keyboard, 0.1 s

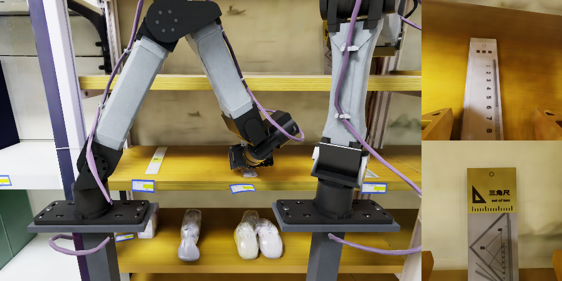R 419 -76 795, 1 -12 99, 100 1 -1, 92. L 109 265 679, 0 48 88, 99 -10 6, 61. Camera 293, 0 29 96, 100 0 0

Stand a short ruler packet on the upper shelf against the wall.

L> f3 s1 x1
